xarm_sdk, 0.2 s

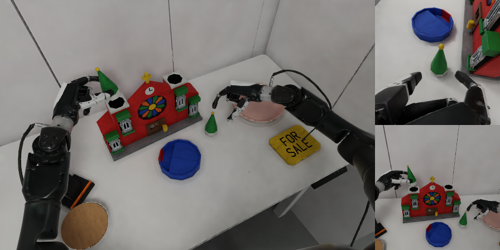R 554 -234 82, -14 71 -69, 97 22 3, 58, tips -11 111 179, -9 191 179, -9 118 108, -35 125 113, -59 129 105. L 654 97 274, 4 -99 -13, 100 3 8, 36, tips 8 120 181, 8 179 179, 12 122 112, 39 125 116, 64 129 106. Camera 92 140 789, 53 -28 -80, -46 -89 0
right.set_servo_cartesian([553.8, -234.4, 82.4, 177.6, -46.2, 104.5])
right.set_gripper_position(478)
right.move_thumb(-10.5, 110.6, 179.0)
right.move_index(-8.7, 191.0, 179.0)
right.move_middle(-8.8, 118.3, 108.1)
right.move_ring(-34.5, 125.3, 113.0)
right.move_little(-58.8, 128.8, 105.5)
left.set_servo_cartesian([654.1, 96.8, 274.0, 146.2, 81.3, 57.9])
left.set_gripper_position(297)
left.move_thumb(8.4, 120.4, 181.3)
left.move_index(8.3, 179.4, 179.2)
left.move_middle(11.8, 121.5, 112.1)
left.move_ring(39.0, 125.1, 115.5)
left.move_little(64.0, 129.0, 105.7)

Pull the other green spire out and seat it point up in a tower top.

right.set_servo_cartesian([557.2, -222.5, 66.6, 179.6, -45.4, 103.6])
right.set_gripper_position(477)
right.move_thumb(-10.4, 111.4, 178.9)
right.move_index(-8.6, 190.2, 179.0)
left.set_servo_cartesian([666.2, 90.9, 278.0, 156.2, 78.1, 68.2])
left.set_gripper_position(134)
left.move_thumb(8.5, 119.5, 181.4)
left.move_index(8.3, 179.6, 179.2)
